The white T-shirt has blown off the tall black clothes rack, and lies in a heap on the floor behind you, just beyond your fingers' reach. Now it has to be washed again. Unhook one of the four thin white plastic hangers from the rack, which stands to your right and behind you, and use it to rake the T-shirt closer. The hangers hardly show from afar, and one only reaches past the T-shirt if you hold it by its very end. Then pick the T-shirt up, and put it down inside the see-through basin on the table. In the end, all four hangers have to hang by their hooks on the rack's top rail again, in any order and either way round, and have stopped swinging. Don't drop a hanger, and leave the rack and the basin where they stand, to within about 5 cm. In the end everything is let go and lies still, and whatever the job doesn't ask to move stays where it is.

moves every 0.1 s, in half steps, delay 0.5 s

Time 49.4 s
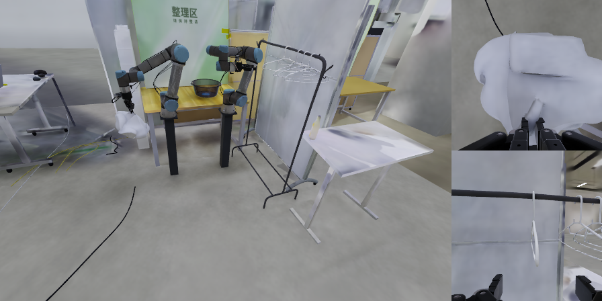C533 R571589704600499510510500400088 L315681651506600503426502568011

L496488511
L498494506
L499496502
hold
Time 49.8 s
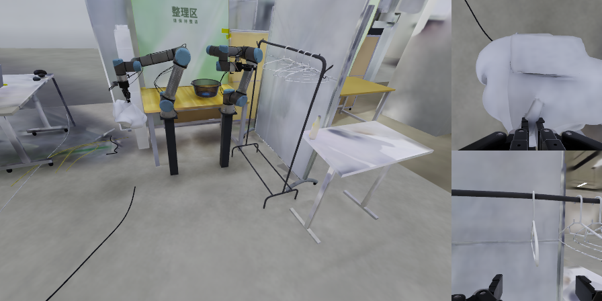C533 R571589704600499510510500400088 L307666666506600502435502576011

hold
hold
L489468538497510501490
L476434581497518501490
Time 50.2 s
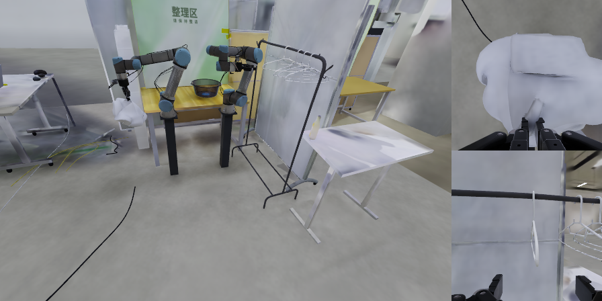C533 R571589704600499510510500400088 L307664668506600502436502577011

L469404623497528501490
L466384651497534501490
L472376670498538499490
L481374682500538500490
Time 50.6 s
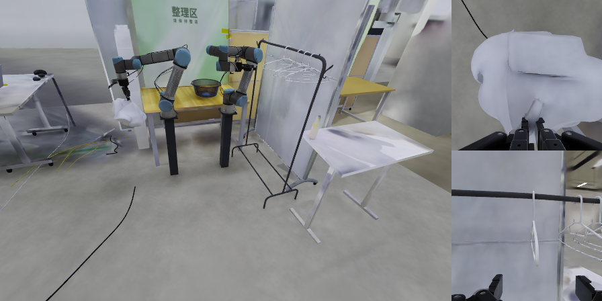C533 R571589704600499510510500400088 L307664668506600502436502577011

L492378690500540500490
L501384695500540500490
L514392700500540500490
L524400703500540500490
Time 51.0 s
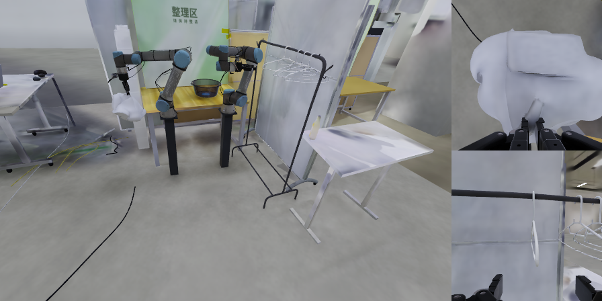C533 R571589704600499510510500400088 L303654681505600501444502583011

L538410704501540498490
L548416706501538498490
L561426706501538498490
L572432706499538497490
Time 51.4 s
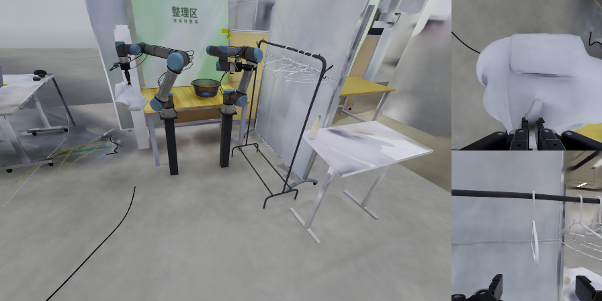C533 R571589704600499510510500400088 L301639703505600500459502591011

L583438703499538497490
L595444701499536497490
L607448697499536497490
L616452694501534498490
